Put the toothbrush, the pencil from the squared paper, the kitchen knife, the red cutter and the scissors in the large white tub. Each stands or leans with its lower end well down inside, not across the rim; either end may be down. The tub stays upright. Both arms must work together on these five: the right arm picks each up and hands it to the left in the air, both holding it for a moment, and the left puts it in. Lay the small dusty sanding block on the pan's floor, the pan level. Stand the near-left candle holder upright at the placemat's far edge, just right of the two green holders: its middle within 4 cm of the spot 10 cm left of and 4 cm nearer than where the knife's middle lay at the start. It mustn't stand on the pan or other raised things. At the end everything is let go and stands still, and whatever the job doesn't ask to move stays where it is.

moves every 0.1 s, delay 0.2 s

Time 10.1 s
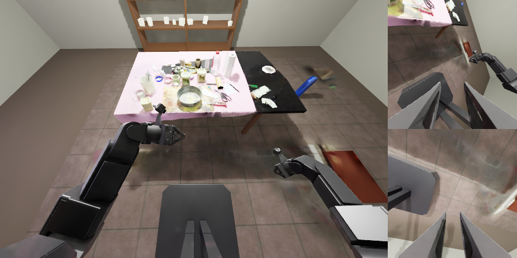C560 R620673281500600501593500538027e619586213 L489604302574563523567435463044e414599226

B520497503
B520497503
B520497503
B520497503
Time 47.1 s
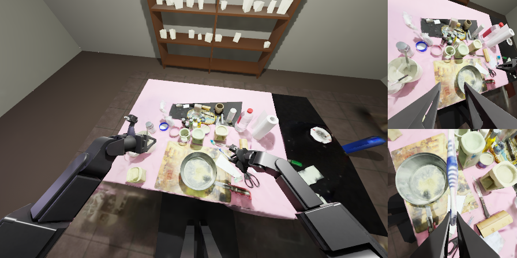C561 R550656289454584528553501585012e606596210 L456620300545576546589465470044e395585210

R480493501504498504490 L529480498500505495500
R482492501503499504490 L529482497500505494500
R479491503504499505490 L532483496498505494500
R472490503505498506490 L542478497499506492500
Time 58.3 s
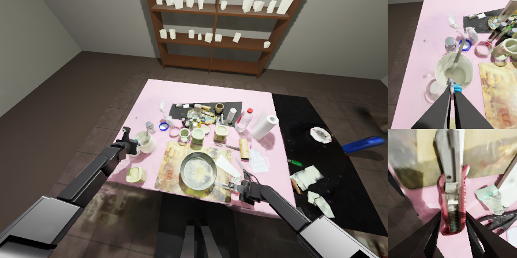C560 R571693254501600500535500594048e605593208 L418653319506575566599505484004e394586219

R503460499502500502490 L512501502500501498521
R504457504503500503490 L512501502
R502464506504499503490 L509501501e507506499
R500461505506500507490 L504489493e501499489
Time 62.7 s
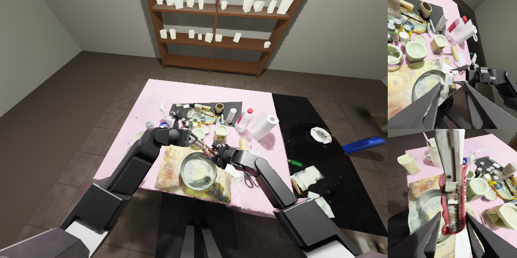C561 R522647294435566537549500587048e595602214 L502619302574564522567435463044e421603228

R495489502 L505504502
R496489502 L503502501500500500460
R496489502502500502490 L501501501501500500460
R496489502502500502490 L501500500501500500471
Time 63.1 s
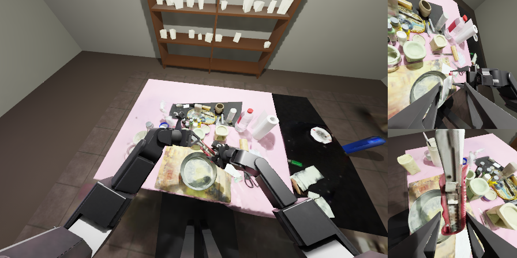C561 R521647294435567537550500587048e595603214 L504620302574564522567435463044e423603229

R496490502 L501499499500501500491
R496491502 L502498499
R496492502 L501498499
R496492501 L501499499
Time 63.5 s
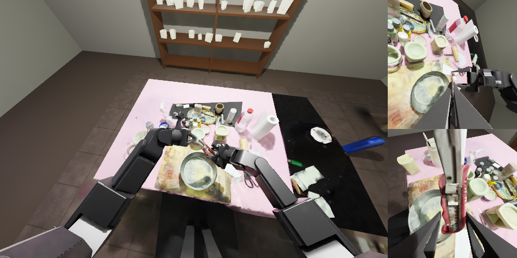C561 R521647294435567537550500587048e595603214 L504621303574564523567436463002e423603229

R496493501
R496494501
R496495500
R497496500 L501502498
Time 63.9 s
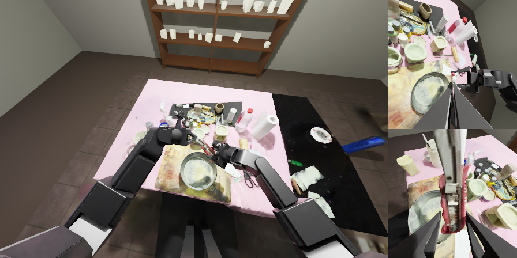C561 R521646294435566538550500586048e595603214 L504620304574563523567436462002e423603229

R497496500 L501502498
R497497499 L501502498
R497497500 L501502498
R497497499 L501502498
R497497500501499501520 L501502498
R497497499501499501520 L501502498
R497498499500500501518 L501502498
R507511499497501497500 L500502499
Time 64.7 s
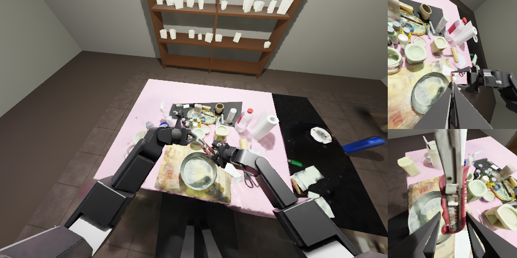C561 R520644295433564538549499587056e595603214 L504620304574563524567436462002e423603229

R509512499497501497500 L499502499
R508510500498501497500
R507508499
R514498496 L490493504501498503499
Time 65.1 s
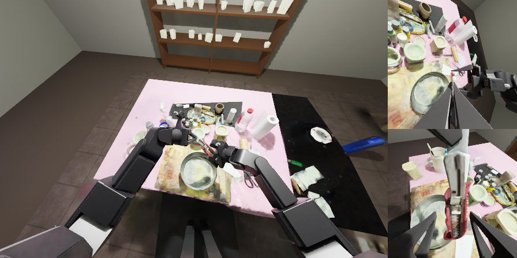C561 R518643294432563538549500587066e594603214 L504620303574563523567436462002e423603229

R522488491 L479487508503497506499
R531489497500500495464 L470479509506497507499
R531494502499499491464 L462477510507496509499
R527495507499498492478 L458480511507495510499
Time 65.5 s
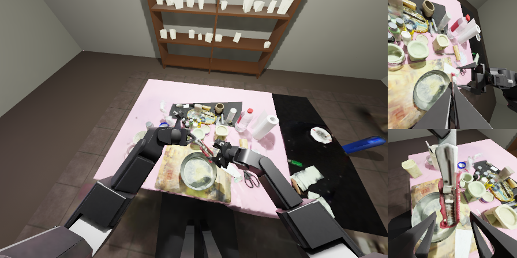C561 R524642294434565537550500587059e597601213 L502619303571567524570438464002e422603229

R526497516500498491500 L460479510507495509499
R529503522500498488500 L461477510507496509499
R527507521499498489500 L461479509506496509499
R530513518497499488500 L460479510506496509499
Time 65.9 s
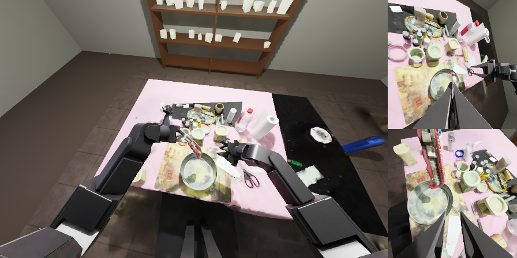C561 R534642296442575534547497588029e603598216 L489615305561573531579449466002e415600228

R529516516496498487500 L460478510507496510499
R527515516497498488500 L460478510507496510499e468477505
R527516516497499488500 L461478509507496509499e467475505
R529520513496498486500 L460480509507497510499
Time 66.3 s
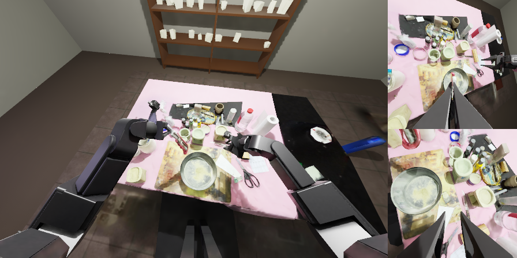C561 R544646304454584530544492589029e606596226 L475610308549579538587460469002e407595228

R527520512496498487500 L464482507506497509499
R526521512497499487500 L462482508506496510499
R526524510497499487500 L459483508506496511499
R523524507496498488500 L460484507505496510499e472472499
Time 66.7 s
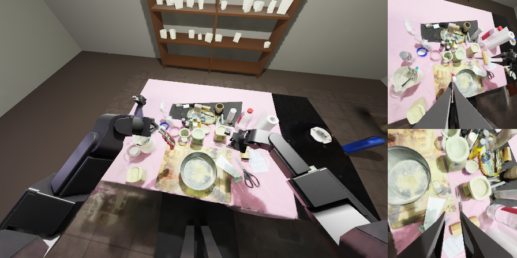C561 R553652311468591526540488591029e607595234 L461606310538581544592472472002e398587228

R521525507496498487500 L459485507505496510499e473471498
R519526508496498487500 L460487506505497511499
R515526505496499489500 L465488506505497509499
R505518501497499494500 L475491504503498506499
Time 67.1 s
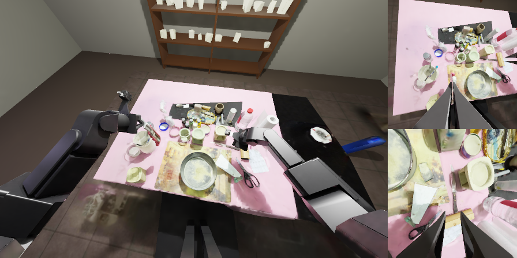C561 R562661315484596522535485592029e607593241 L447603313524583550596486477002e390580227

R501516499497499496500 L476494503502498506499
R503516500498499494500 L476494504503497506499
R503515501498499495500 L474495504502497506499
R500512500499499496500 L478495504502498505499
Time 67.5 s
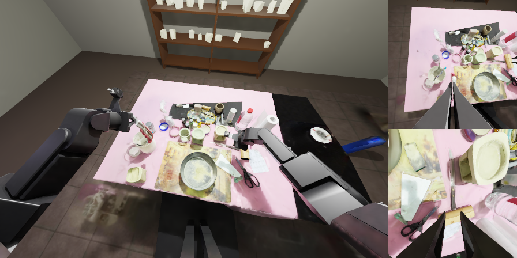C561 R567669316494598518533485593029e605593246 L439601314518582554597493478002e386576226

R501510500499499496500 L480494504502498505499
R499509500499499497500 L482495503501498505499
R499508501499499497500 L483494503501498504499
R499507501499499497500 L483494503502498504499
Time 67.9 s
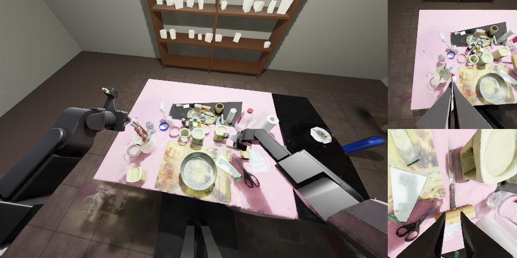C561 R568673316500599517531484594029e603593249 L434601315513582555598497481002e384573224

R500507501499499497500 L483494503502498504499
R499507500 L484496502501499504499
R498504500 L487495503501499503499e492488501
R498502499 L489495502501499503499
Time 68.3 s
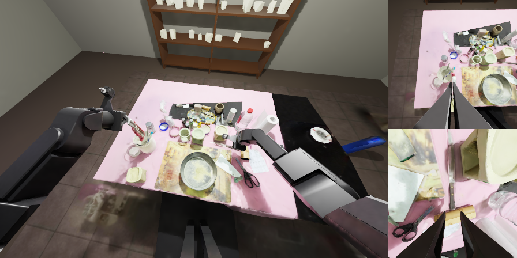C561 R569675317503599516530484594029e602593250 L432601315511582556598499482002e384572224

R497501500 L492495501
R497501500 L495496501
R497501500 L494495501
R497500500 L494496501
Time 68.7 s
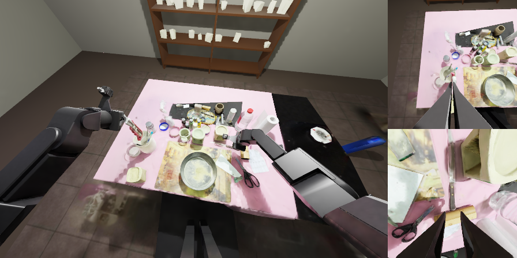C561 R569676317503599515530484594029e602593251 L430600316509582557598501483002e382571224

R497500500 L495496501
L498497501
L499498501
L499498501
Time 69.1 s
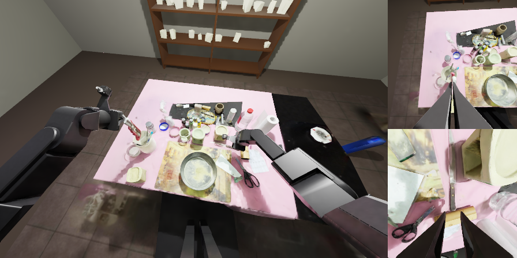C561 R569676317503599515530484594029e601593251 L428600316508582557598503483002e382569224

L499498501
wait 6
R502508500 L497501504500505499499
R503516500499501499500 L493502508499510498499
R505526498498501498500 L479503515499511500499
R504532498 L474503520499514500499
R506531497497502499500 L471505521499514499499
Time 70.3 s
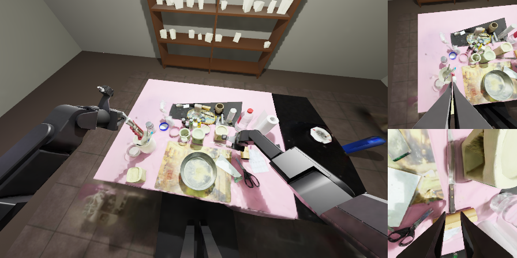C561 R569680318504599517530483594029e599594253 L429600317518582555595499469002e379566224

R507528497497502498500 L471508521498514499499
R506518498 L474513518497514499499
R504512496 L477515517497514498499
R504508497 L480527512497507499499
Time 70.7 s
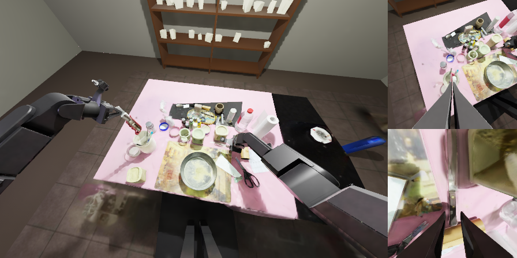C561 R569691319504599516530483594029e594594258 L423600324535581548583497444002e376558229

R503507498 L483537510
R502505500 L494536502
R501502499499500500471 L506538499497501498499
R502501499499500500471 L509541498
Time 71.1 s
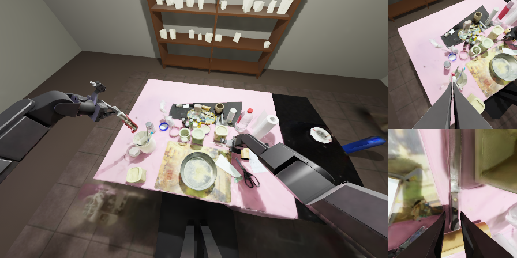C561 R570694318505599515530484594029e592594261 L414607329539581544578497437002e376557234

R502501499500500500482 L507539497
R502500499500501500482 L507539496
R501501498499501500482 L507542496
R501501498 L508540494497499498499
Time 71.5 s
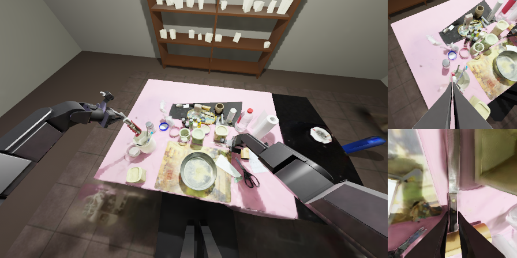C561 R570694318505599515530484594019e591594261 L415619330539581544577497436002e379562236

R498499498 L509541493497499498499
R496497497 L508543495
R495495498 L508539495497500498499
R488492498 L509532494497500498499
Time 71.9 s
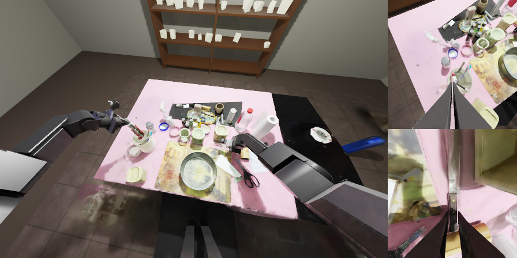C561 R570694318506599514530484594019e591594261 L415632330539581544577498436002e382566238

R485489499 L508524498
R484486500 L508521499
R484485501 L510521498
R488476502502499502490 L511515498
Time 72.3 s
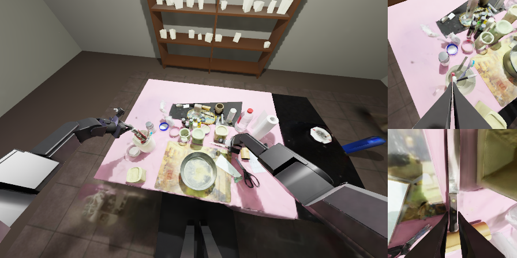C561 R567692317507599513531485594019e591595259 L414642328539581543577496437002e384570239

R492468502 L510509498
R498463504504500504490 L510505499499501499531
R504463505505501505490 L510505499499501499531
R504464504506502507490 L510505499499501499522
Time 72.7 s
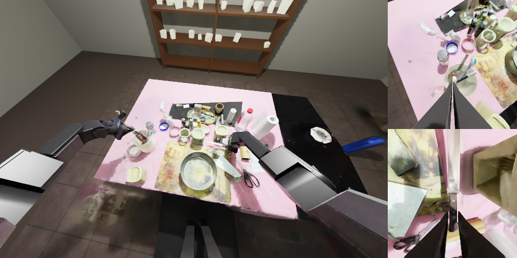C561 R561683316505599512530487594019e593596255 L415645328539581543577496437006e386571240

R501465503506502509490 L510505499499501499505
R500466501507502510490 L503492494
R500467500507502510490 L495479489
R498474497505501508490 L492466486e485487476
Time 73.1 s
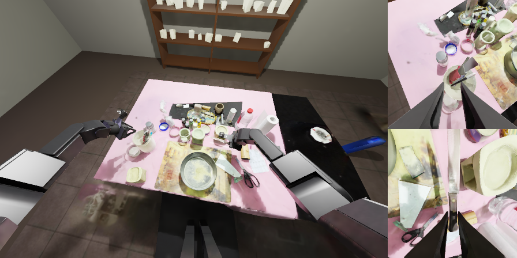C561 R561671317495598518535485593019e600595248 L416645328540581542577495437032e386572240

R496480496505501506490 L483461484e482481474
R493483495504501506490 L484459486
R497488495503501504490 L492472491
R497489496503501504490 L508479490500500499513
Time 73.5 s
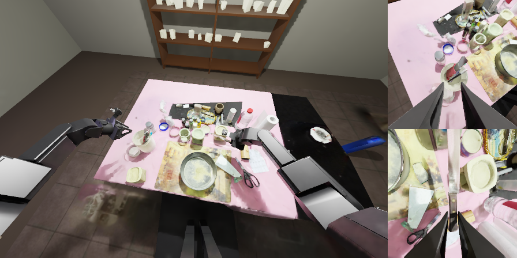C560 R557663319485596523539484591019e601595246 L413634327542581541577492436032e380568238

R493488493504501506490 L522480487497499496513
R490488490504501507490 L530477483497501495508
R495492491502501503490 L516482491
R494491494503501503490 L517485492499501498500
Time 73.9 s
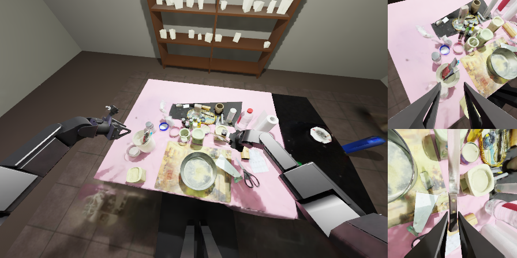C560 R553661317478594527542484589019e601596241 L418627323545580539578487438044e378565234

R489489494504501506490 L522487490496499497500
R485490488504501507490 L534484487498500495500
R489493490503500505490 L526488490499501496500
R488492492503500505490 L528489489498501496500
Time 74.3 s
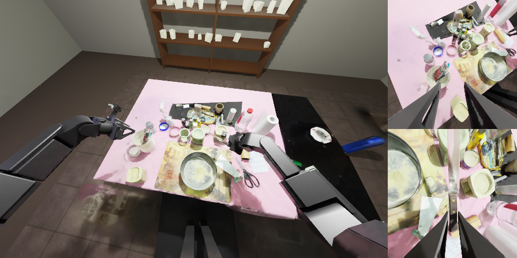C560 R550659314474592530545484588019e601597237 L426622320547580537578481441045e378566232

R485489493504501506490 L533489490497499494500
R481489489504501507490 L544486486497501492500
R484492490502500505490 L531490489498501495500
R485492492503500505490 L530489489499501495500
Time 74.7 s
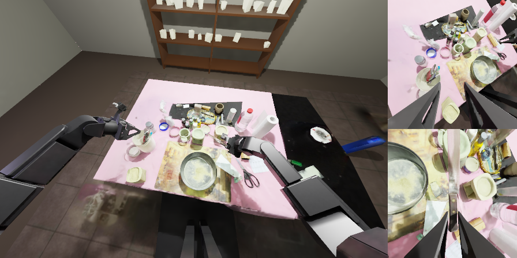C560 R546658311468589534547484587019e601597232 L435618317550579535578475443045e379568230

R484489493504501507490 L533490487497499495500
R482490488504501507490 L543487485496500493500
R486493490502501505490 L533490487498502494500
R487491492503501504490 L531489488499502494500
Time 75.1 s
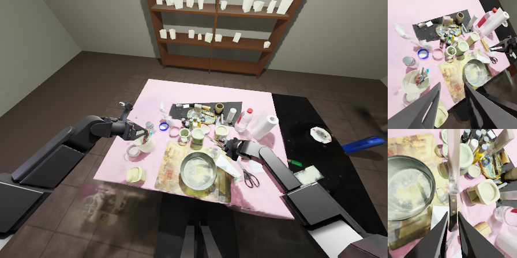C560 R541656308462585537550485585019e600599227 L446615315554578533579468447045e382572230

R485488494504501506490 L532490487496499495500
R481489488504500507490 L543487484496501492500
R486492490503500505490 L533489487498502494500
R487492491503501504490 L528490489498501495500e515516499
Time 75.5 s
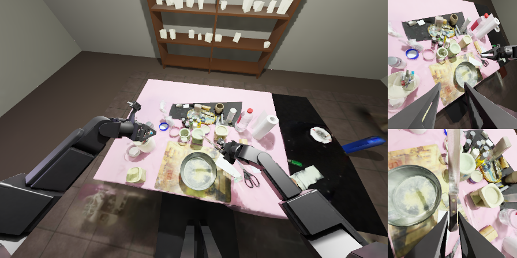C560 R536655304457581540552486584019e598600223 L457612311558575531577461450045e386577230

R484490492504501506490 L532490489497499495500e519519500
R479489488503501507490 L543486488497499492500
R487492491502501504490 L530488489499502494500
R487489493503500505490 L528495493499501495500
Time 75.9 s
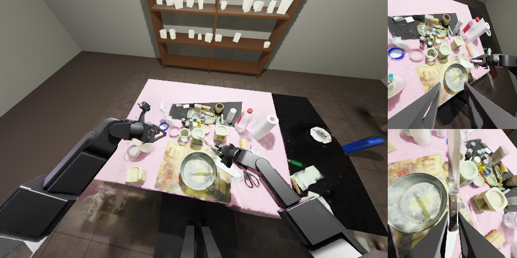C560 R531654301453577544555487583019e596600218 L469609308563572528575452454045e392584231

R486487495504501506490 L531501496496499495500
R482487492504501507490 L544500494496500492500
R486490493503500505490 L529499497498500495500
R489487498503500504490 L523506500497499495500
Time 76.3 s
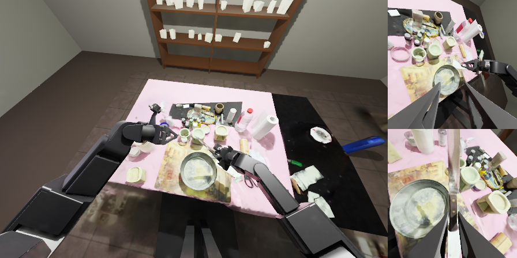C560 R527652299449573546557488581019e594601215 L479609306567570525572446457045e399589232

R488483502504501505490 L523514505497498495500
R485481502504501507490 L529519505495499495500
R488484500503500506490 L521517503495499497500
R493488500502500503490 L514513506
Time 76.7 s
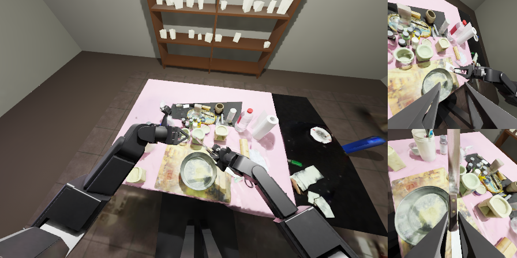C560 R523650298446568549559489580019e592601213 L490611306572565524568439459045e407595234

R495489500 L512512505
R494489500 L513511503
R494490500 L510509502
R495490500 L508508502
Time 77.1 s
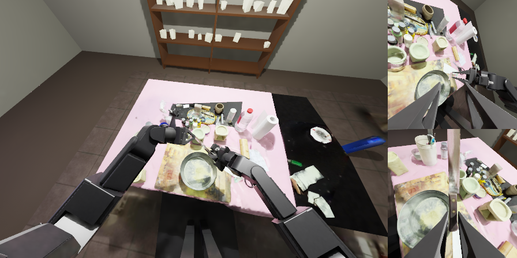C560 R520647299443565551559489580019e591602212 L498617308574564522567436462045e413599236

R495490501 L507507502
R495490501 L507506502
R495490501 L507505501
R495489502 L506506502
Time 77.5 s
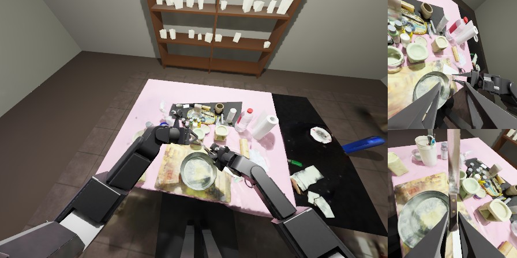C560 R520647299444565551559489580019e591602212 L500619308574564522567436463045e416600237

R496489502 L506504501
R496490501 L503503501500500500460
R496491501 L502501500500500500460
R496491501 L501501500500500500471
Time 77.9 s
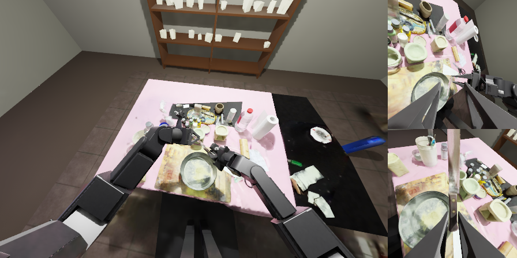C560 R520646299443565551559490580019e590602212 L503621309574563522567436462037e417600238

R496491501 L501500500500500500491
R497492501
R497493501
R497493501
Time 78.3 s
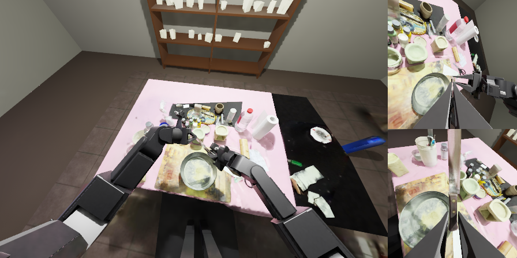C560 R520646299444565551560489580019e590602212 L503621309574564523567436462002e417600238

R497494501 L501501498
R497494501
R497496500
R497496500
R497496500
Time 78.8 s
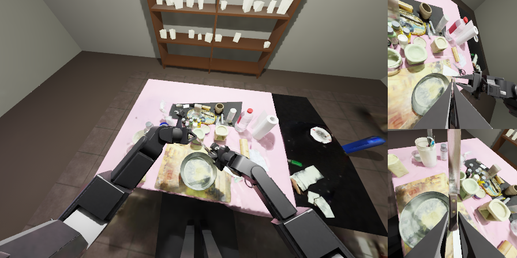C560 R520645299444565551560490579019e590602212 L503621310574563523567436462002e417600238

R497496501
R497497500
R497497500
R497497500500500500520
R497497500500499500520
R497498500500499501517 L501501498
R506511500498501497500
R509512500498501497500
R508511499498501497500
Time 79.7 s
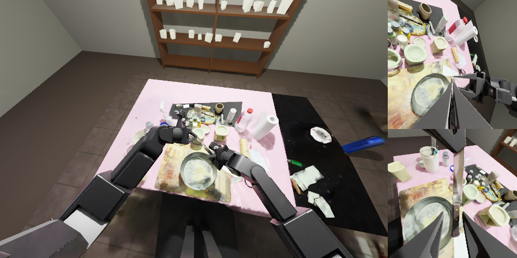C560 R517641299440561552559490580037e590602212 L503620310574563523566436462002e418600238

R507508499498501497500
R511497493 L490493505501499503499
R518488487 L480485510502497505499
R529488486498502499500 L471477511505496506499
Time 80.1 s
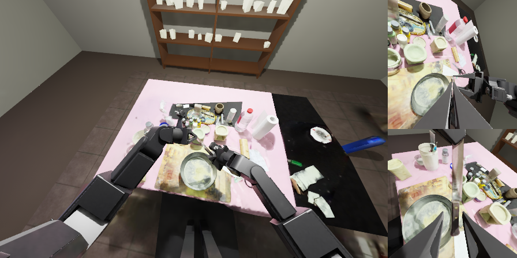C560 R518643299442563551560490580037e590602211 L503621309573564522567436463002e417600238

R534493486497504497500 L464471512508496507499
R534495490497505497500 L458474510507496509499
R533499491495505497500 L459476509506496509499
R535505494494506496500 L462473509507496508499
